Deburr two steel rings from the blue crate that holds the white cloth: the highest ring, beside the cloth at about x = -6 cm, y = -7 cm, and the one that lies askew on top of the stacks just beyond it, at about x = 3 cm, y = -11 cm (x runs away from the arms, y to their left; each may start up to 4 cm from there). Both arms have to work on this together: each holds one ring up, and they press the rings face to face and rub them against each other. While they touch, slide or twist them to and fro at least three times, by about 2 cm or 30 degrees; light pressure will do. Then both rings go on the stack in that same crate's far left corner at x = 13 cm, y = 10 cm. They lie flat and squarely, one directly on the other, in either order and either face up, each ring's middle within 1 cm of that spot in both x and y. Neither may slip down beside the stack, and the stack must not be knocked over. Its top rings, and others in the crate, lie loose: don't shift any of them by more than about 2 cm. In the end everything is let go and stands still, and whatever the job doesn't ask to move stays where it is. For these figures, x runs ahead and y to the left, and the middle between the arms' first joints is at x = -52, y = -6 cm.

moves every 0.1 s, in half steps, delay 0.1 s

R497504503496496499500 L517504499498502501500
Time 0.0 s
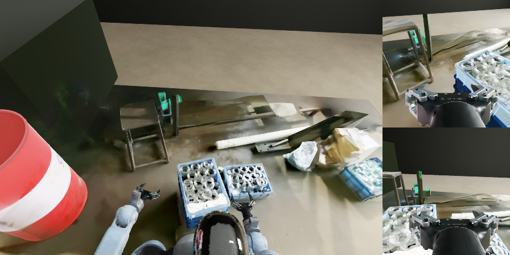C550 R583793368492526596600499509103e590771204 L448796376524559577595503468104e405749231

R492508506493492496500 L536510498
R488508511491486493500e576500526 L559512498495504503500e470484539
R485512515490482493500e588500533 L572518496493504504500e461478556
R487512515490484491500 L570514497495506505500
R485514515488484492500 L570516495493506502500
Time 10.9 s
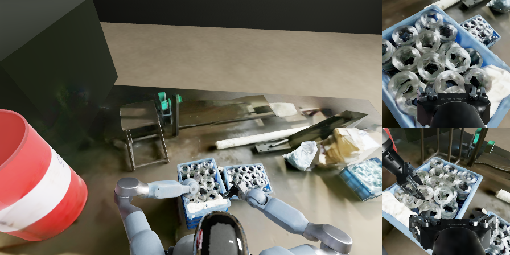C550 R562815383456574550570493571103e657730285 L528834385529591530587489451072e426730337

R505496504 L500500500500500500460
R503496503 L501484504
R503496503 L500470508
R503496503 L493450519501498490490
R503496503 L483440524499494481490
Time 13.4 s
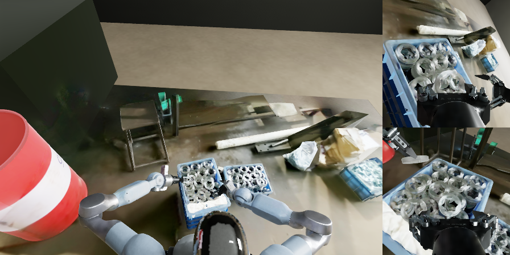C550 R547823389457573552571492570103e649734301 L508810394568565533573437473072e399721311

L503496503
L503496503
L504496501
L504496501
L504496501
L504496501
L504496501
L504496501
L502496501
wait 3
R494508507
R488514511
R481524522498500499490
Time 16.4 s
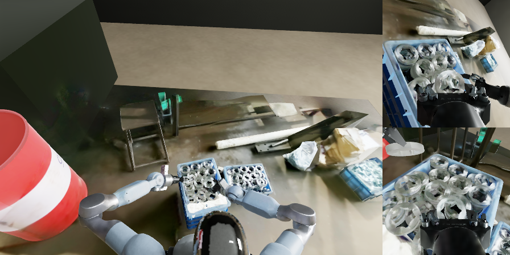C550 R540836397457574552570492571072e640740310 L508810394569565534573437473072e399721311

R496448499497504510490
R487440502494508521490
R486452504490512528490
R484464504488512534490
R487474501486512534490
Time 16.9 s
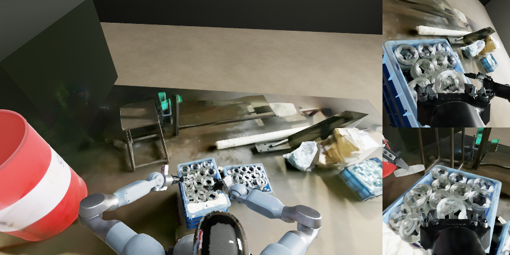C550 R538826396448570550575508566072e643738307 L508810394569565534573437473072e399721311

R495478505487514532490
R490474505488514534490 L501498502499498496490
R489474503488514534490 L503496505498496491490
R491474504486514534490 L502494509497492482490
R489472503486514534490 L499492510496488476490
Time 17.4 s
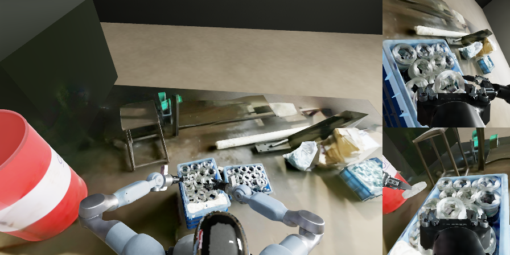C550 R533820395433557548574543553072e645742302 L510808394573559534568431475072e398722310

R490474505488514534490 L497496512494488476490
R491474504488512534490 L499496512493488473490
R491476504486512534490 L500494515495488474490
R490472505486514534490e496528476 L501496511495488474490
R488472505486514534490e495532474 L501494511495488474490
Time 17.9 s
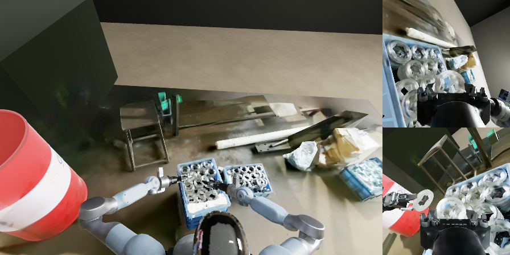C550 R530814395424541550562569537072e645746297 L510805397582542540551415485072e398726309

R485472502488512534490 L501496511495490474490
R487472502488514534490 L501494513495490474490
R487474502486514534490 L501496513495488474490
R484472499488512534490 L501496511495488474490
R485470502488512536490 L504496509493488473490
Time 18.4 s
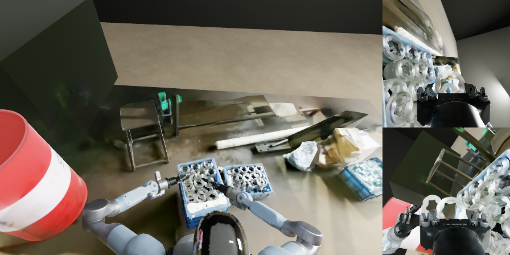C550 R527809395421525555543587522072e643753292 L511802400585524546531405492072e400731308

R487472502486512535490 L503496511493488473490
R487472502488512534490 L503494511496490472490
R485470502488514534490 L504496509495490474490e514540494
R485472502486514534490e479538473 L504498509494490476490e515540492
R481472501489510530490e477536477 L511498505497494482490
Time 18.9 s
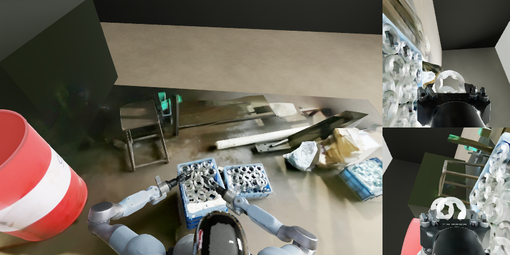C550 R523803395423507563514599505072e639760288 L512799402584503555504400499072e403739308

R479474500493508525490 L516502502498496493490
R485480500495506517490 L514498502
R489486503500502508490 L508498500
R486486504
R484488506
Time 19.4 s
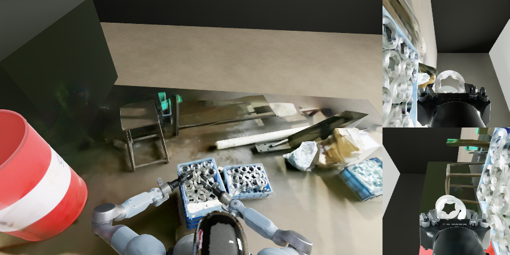C550 R519801395425501566501600500072e635766285 L514799403583501556501400500072e404742308

R484488504
R486490504499500502490
R491488504
R495486505
R499486504
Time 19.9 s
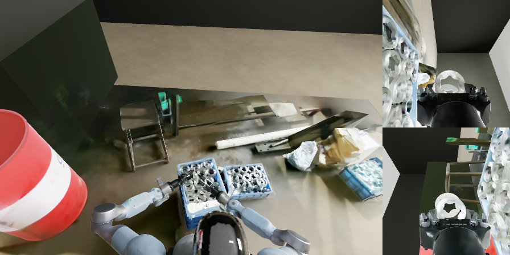C550 R517801395425501566501600499072e634767286 L515799403583501556501400500072e404742308

R499488504
R499488504
R499488504
R499488504
R499488504
R499490504
R499492502
R499494502
R500496500
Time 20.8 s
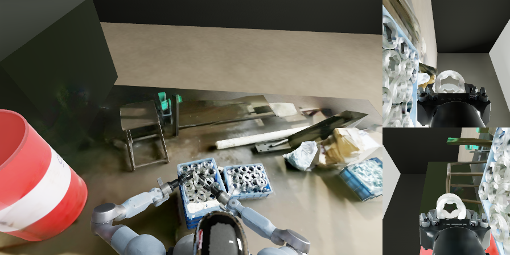C550 R517800395425501566501600500072e634766287 L515800403583501556501400500072e404742308

R500496500
R500496500
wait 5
R497500503 L503500497
R492500506 L506500493
R491502508 L509500490
R491504508 L509500490
R495506505 L508500494
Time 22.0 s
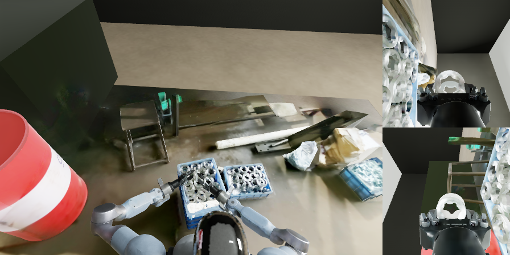C550 R515799397425500566500600500072e633767287 L516799402583501556501400500072e404742308

R493504502 L508502494
R496504505 L507502491
R497504510 L504500487
R498504516 L504500478
R498504520 L504502472
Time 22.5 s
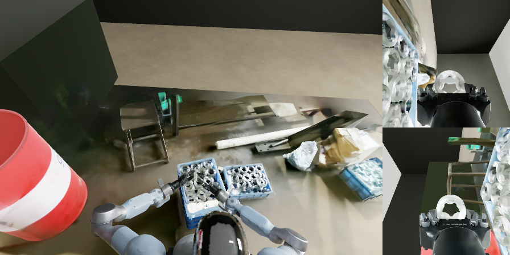C550 R515799398425500566500600500072e632767289 L516799401582501557501400499072e404743307

R501502519 L506502473e494506484
R500502515 L505502476e496508486
R497502503 L505500491
R495502495 L504498499
R496502484 L505498510
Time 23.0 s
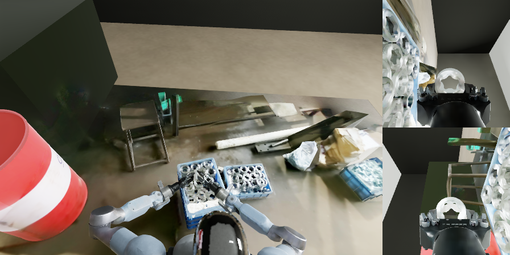C550 R515799401425500566500600500072e631767290 L516800398582501557501400500072e403743305

R494504476 L505498518
R494504476 L505496518
R493504479 L502496513
R495504490e496508491 L504496501
R494506498e491510495 L502496494
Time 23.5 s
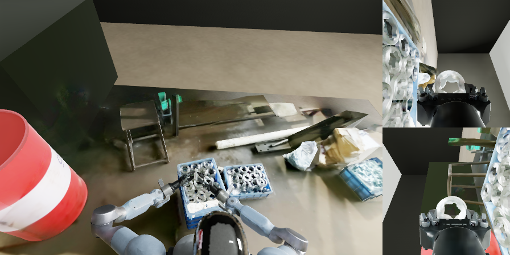C550 R515799398425500567500600500072e632767288 L516800401583501556501400500072e404744306

R495506511 L502496484
R497506518 L503498476
R501504519 L505498474
R500502515 L507500477
R498504501 L505500489
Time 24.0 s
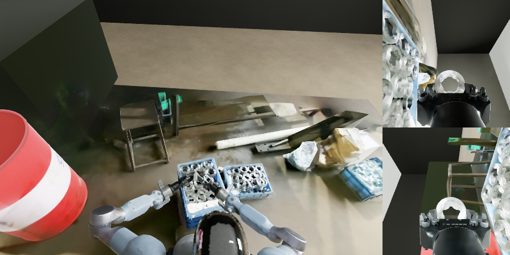C550 R515799401425500566500600500072e631768289 L516800399582501557502400500072e403743305

R498504493 L504500499
R496504484 L504500507
R494504476 L506498516e510514503
R493504475 L503498518e508512502
R491504479 L502498513
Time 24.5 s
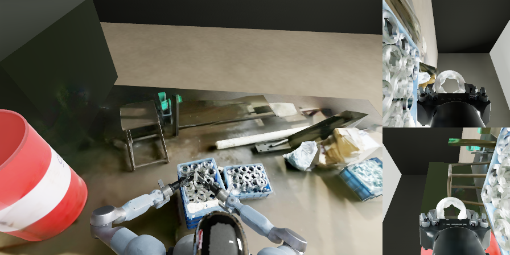C550 R515799399426500567500600500072e631768288 L516800400583501556502400500072e404744305

R495504490 L502500499
R496504499 L502496492
R495506509 L503496482
R497506518 L503498474
R499504518 L505500474
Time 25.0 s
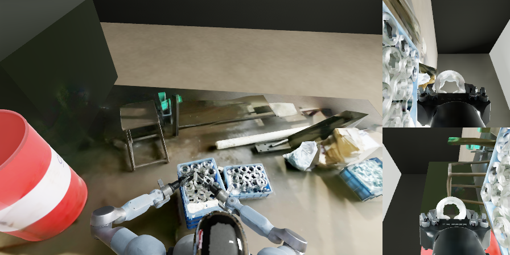C550 R515799399425500566500600500072e631768288 L516800400582501557502400500072e404744305

R500502515 L506500479
R499502504 L505498489
R498502493 L505500497
R496502484e498508485 L506500508
R494504476e500508479 L506498516
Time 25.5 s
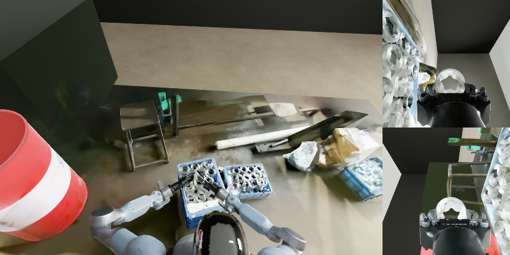C550 R515799401425500567501600501072e631768289 L516800398582501557501400500072e403744304

R493504475 L503496518
R491504479 L502496513
R494504492 L504496501
R496506501 L504496493
R497506510 L502496484
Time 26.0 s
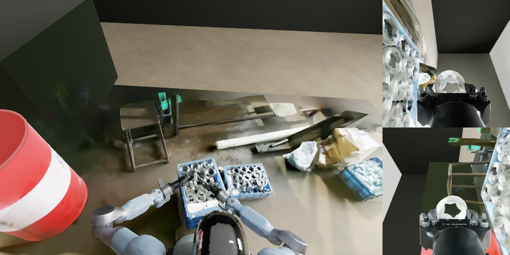C550 R515799398425500567500600500072e631769286 L516800401582501557502400500072e404745305

R497504518 L503496476
R499504518 L505498474
R500504515 L507500477e496506486
R499504504 L506500487e500510492
R496502493 L504500499
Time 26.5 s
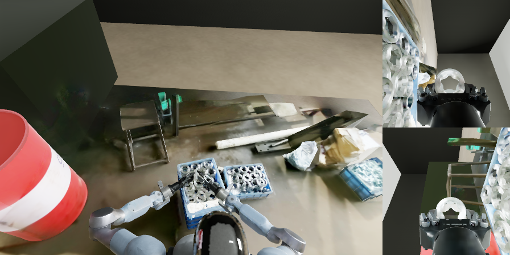C550 R515799401425500566501600500072e630769288 L516800398582501557502400500072e403744304

R496502486 L504498507
R495502482 L505498512
R493504479 L504496514
R493504479 L504496514
R493506479 L505496512
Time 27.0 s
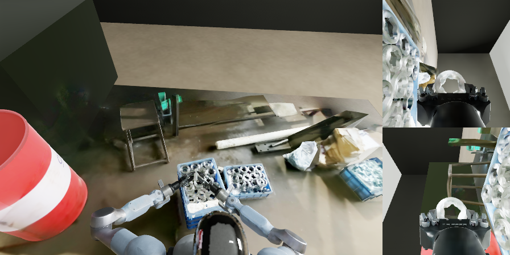C550 R515799399426500567500600500072e631769287 L516800400583501556502400500072e404746304

R494506486 L504494507
R493506490 L503494503
R494504492 L504496501
R494504492 L504496499
R494504492 L502496499
R494504492 L502496499
R494506492 L502496499
R494504492 L502496499
R493504494 L502496499
R495504495 L502496499
R495504495 L502496499
R495504495 L502496499
R495504495 L502496499
R495504495 L502498499
R495504495
R495504495
R495504496
R495504496
R495504496
R512504495501498498490 L487498501
R527506493 L470498502
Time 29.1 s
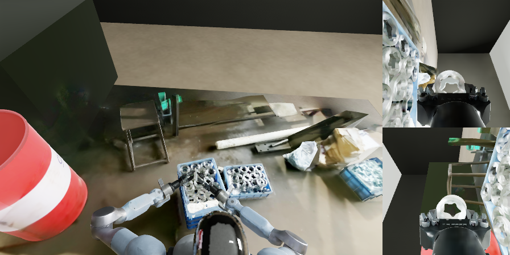C550 R515799397425500566501600501072e632769286 L516800401583501556501400500072e404745305

R527508499504496485490 L466510511503502511490
R522504510510492474490 L462526523505502526490
R516496517515490471490 L470530527507502533490
R515498519515490469490 L474530526509502536490
R515502515514488466490 L476532524509504536490
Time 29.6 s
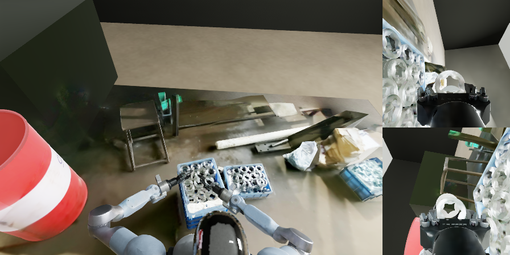C550 R518803395421511560519598507072e636763288 L512802404584512553517402495072e403741305

R516498517514488466490 L476528524509504536490
R515498519514490466490e512478518 L473530528508502538490e497490503
R514498516514490466490e508482517 L473528528509502536490e497492503
R514496516513490468490 L476524526509504534490
R515494519515488469490 L476526526509504536490
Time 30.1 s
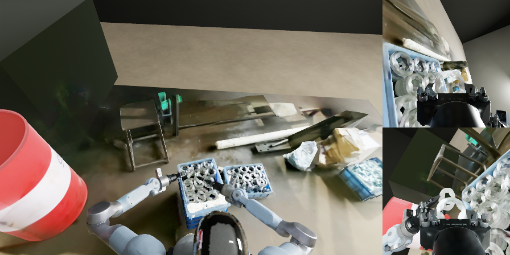C550 R519806396420531551547586521072e639757293 L508809409579534550547413485072e402738308

R513498518515488469490 L478526525509504536490
R515498519513490468490 L479528523509504536490
R514498516514490466490 L478528525509504536490
R513496518516488467490 L478526525509504536490
R512496518513488468490 L478526525509502536490e510502515
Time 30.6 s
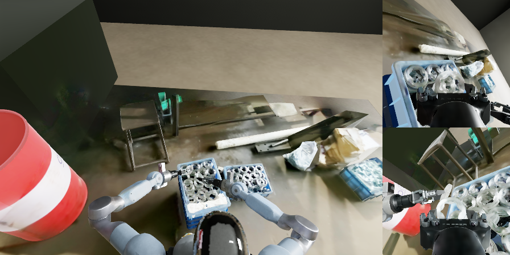C550 R522810397427552545568562539072e640751301 L504816415566556550573437474072e404735313

R510496517513488468490 L478526525509502536490e513506514
R506494516515488469490 L478526525509504534490
R508496517515488469490 L478526525509504534490
R508496515513488468490 L474526526509502536490
R508496517513488468490 L474528526509502536490
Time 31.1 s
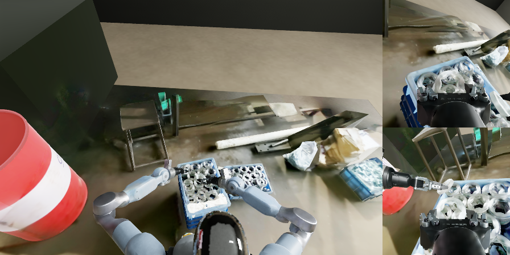C550 R524812397439566543577537553072e638746308 L501821420551569551586462466072e408734318

R506494516514488473490e491454545 L476524524507502533490
R504494516511490476490e492448543 L477524521506502529490
R508492517510494480490 L478518519506502523490
R504492516509496484490 L477518516503500518490
R506496514508496486490e492460529 L475516516503498518490
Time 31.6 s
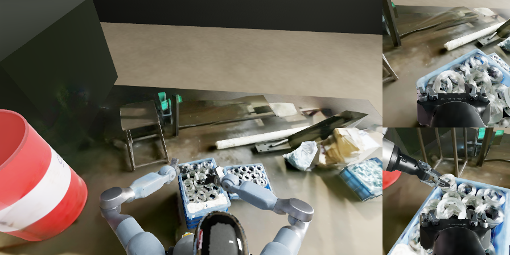C550 R525814398451576543577513563072e636738316 L499826424536577554591486461072e413734324

R504492514508494486490e490450535 L477516516505498518490
R506488516507496490490 L480514511504500514490
R504490516507498491490 L481514509503500511490
R506494514507498490490e489462524 L476514512502498513490
R502490513504500495490e492462521 L481510509502498509490
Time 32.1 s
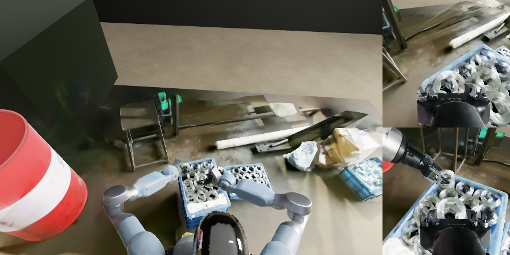C550 R526815399458579544574502567072e633732322 L498828426528579555591497459072e415734327

R502486515 L483506508e503490505
R504490516 L481504507e499490504
R504490514 L483504508
R504490514 L486504506
R504490516 L484506504
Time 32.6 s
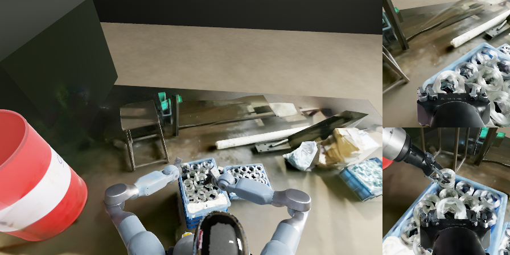C550 R525815399460580544574500568072e632728324 L497828427526579556591500458072e416733328

R504490516 L484504504
R502490513 L484504504
R502490513 L484506504
R502490513 L484506506
R502490513 L484506506
R502490513 L484506506
R502490513 L484504504
R502490513 L484504504
R502494509 L487504502
R501496504 L489504503
L489504503
L491504502
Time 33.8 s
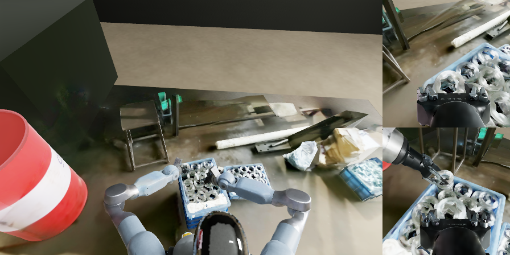C550 R526814400460580545574500567072e632727324 L497828427526579556591500459072e416733328

L491504502
L492512506
L495520509
Re497472512 L504526509
Re496464515 L505530510
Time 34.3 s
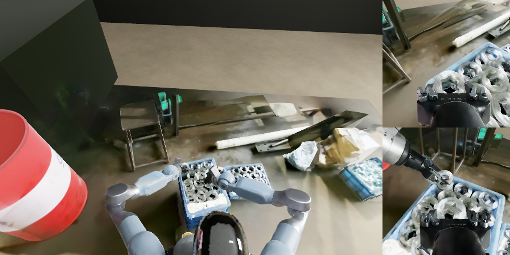C550 R526814400459579545575500567072e632727324 L496831429525579556591500459072e417734329

L501526504
R499502498 L498522499
R499504496 L498516499
R499502498e494470513 L502512501
Re494470513 L500508500500500500519
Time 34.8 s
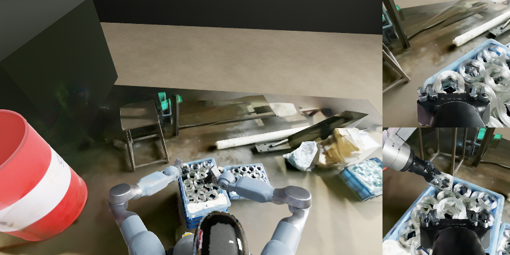C550 R526814400459579545575500566072e632722326 L496835430525579557591500460072e420736330

L501506496500500500519
L499506496500500500517e503494505
R499502498 L499506496499500502506e503492505
L499502498
hold
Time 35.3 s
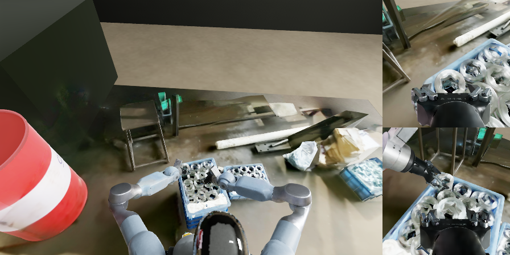C550 R526814401460579546575500567072e631719328 L496836430524578557592501460089e420735330

L501504496
L498492493
L497478489
L485458479
Re495478509 L479446471
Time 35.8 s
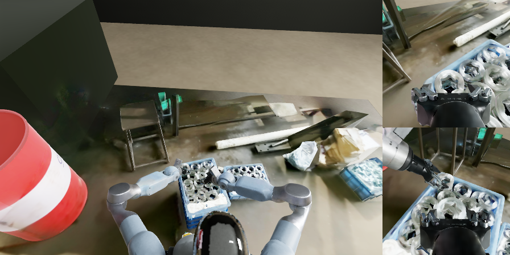C550 R526814401460579546575500567072e631719328 L495833428524579557592501460089e418733329

R492506506e485478516 L467452462500500500506
R485506516 L461462454498502499506
R484508518 L461474454498502499505
R476512526 L463472456500500500506
R465518534 L462470452500502500505
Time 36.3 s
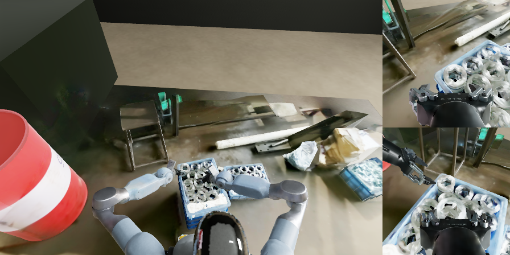C550 R521816404460579545574500567072e625717332 L485822418524579557592501460096e405726319

R465518534 L463472456
R464522540e449506527 L466478457498500499505
R458524544e442508529 L470480458
R464518540 L474482468
R477516537 L486488477
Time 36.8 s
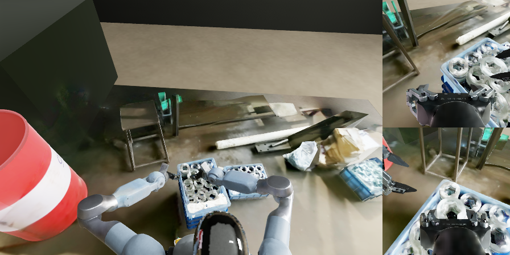C550 R510820412459579545574500567072e613720339 L475815409524579557592500461102e397721309

R479518529 L492494483
R479514523 L493498488
R486512519 L493498490
R489510516 L495500490
R495506511 L496500493e498486501
